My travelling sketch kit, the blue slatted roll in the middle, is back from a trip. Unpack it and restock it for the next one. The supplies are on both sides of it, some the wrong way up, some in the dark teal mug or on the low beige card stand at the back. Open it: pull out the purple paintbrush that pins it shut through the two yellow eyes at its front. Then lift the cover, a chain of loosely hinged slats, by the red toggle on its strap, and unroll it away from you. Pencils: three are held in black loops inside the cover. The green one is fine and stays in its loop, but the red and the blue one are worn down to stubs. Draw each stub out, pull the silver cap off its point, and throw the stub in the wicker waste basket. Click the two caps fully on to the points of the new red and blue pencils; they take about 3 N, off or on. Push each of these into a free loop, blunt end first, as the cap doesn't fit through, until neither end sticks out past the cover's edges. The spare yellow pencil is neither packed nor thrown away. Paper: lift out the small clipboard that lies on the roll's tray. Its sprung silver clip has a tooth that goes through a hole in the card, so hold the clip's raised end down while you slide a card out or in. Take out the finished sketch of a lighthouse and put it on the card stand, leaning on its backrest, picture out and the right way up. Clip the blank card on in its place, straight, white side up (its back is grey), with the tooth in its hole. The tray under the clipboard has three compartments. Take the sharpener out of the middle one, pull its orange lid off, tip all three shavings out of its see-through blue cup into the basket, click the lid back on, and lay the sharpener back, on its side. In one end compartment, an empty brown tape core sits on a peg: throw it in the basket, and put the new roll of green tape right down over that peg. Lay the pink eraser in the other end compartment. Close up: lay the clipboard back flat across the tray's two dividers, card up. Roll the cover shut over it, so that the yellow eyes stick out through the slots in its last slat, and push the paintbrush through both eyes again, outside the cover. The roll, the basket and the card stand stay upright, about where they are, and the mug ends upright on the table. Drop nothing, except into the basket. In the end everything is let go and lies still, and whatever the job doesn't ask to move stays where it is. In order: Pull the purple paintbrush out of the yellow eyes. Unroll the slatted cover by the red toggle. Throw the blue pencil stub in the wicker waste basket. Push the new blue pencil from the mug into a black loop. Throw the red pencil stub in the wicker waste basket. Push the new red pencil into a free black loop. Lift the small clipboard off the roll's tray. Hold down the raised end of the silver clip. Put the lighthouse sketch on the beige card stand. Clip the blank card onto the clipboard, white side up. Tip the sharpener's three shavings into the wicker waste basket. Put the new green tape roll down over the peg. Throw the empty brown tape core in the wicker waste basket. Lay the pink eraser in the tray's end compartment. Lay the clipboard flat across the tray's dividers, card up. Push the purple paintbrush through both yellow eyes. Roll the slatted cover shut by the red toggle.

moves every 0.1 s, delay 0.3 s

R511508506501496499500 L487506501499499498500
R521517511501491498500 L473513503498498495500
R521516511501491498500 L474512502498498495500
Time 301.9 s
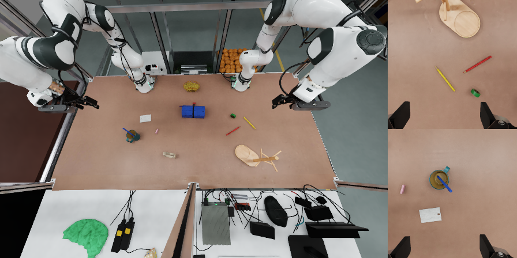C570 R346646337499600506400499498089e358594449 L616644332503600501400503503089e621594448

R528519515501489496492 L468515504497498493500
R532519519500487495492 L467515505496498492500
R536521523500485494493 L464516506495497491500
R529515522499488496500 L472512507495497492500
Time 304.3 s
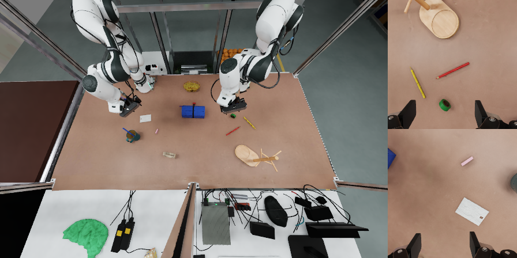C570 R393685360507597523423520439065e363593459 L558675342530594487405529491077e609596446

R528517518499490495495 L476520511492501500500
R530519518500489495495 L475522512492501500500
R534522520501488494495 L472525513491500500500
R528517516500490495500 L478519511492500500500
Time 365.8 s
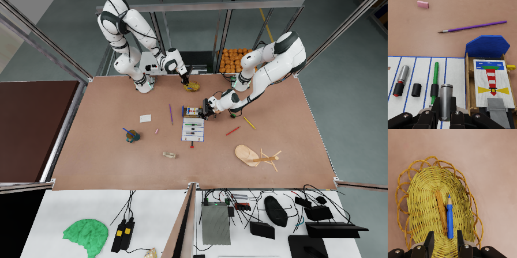C570 R479744462529595490467500405034e386597460 L506729363437578502504500600017e633620406

R498469497
R497469496
R484467483496499501500
R469469470494501503500
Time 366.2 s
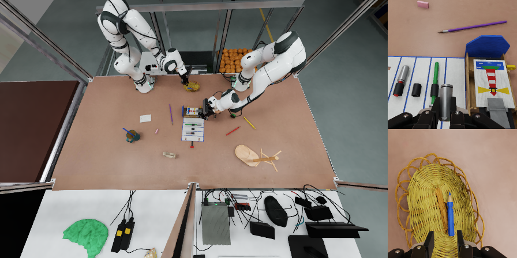C570 R479743463528596492466503406034e385597462 L506729363437578502504500600017e633620406

R460471461494502505500
R466475469494501504500
R465476471495501504500
R464477472496501504500
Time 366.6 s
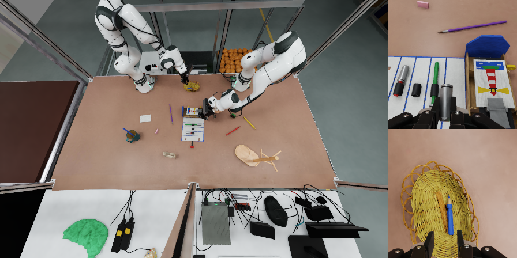C570 R478737460528596492465502406034e379595466 L506729363437578502504500600017e633620406

R460477469496501505500
R467480475497501504500
R466479475497501504500
R464478475497501504500
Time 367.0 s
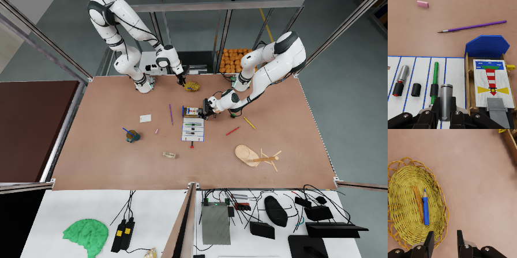C570 R468732449523596487462497408034e368593471 L506729363437578502504500600017e633620406

R461477472497501505500
R467479478498500504500
R466479477498500504500
R464479475498500504500
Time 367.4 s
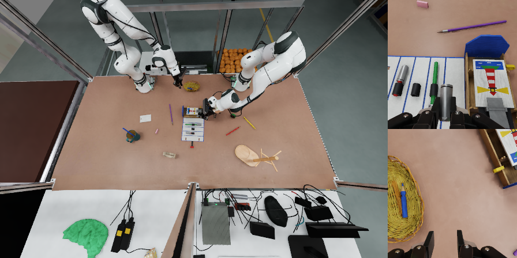C570 R461729441519597484459493409033e361592473 L506729363437578503504500600017e633620406

R460478471498501505500
R467481476498501504500
R466480474498501504500
R464481472498501504500
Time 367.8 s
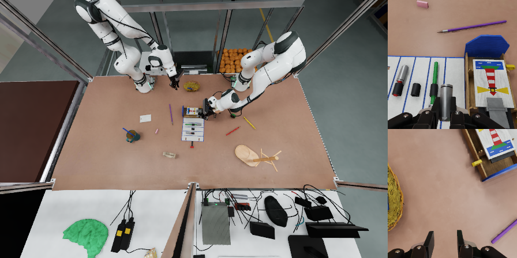C570 R453725434515597482457490410033e353593476 L506729363437578503504500600017e633620406

R460480468498501505500
R466482474498500504500
R465482472498499504500
R463483471498499505500
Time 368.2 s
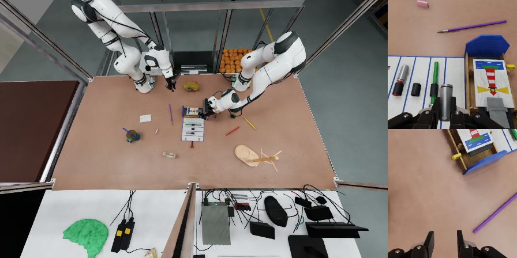C570 R445722426511598481454488412033e348594478 L506729363437578502504500600017e633620406

R458483467498500505500
R465485473498500504500
R464485473499499504500
R463485472500499505500
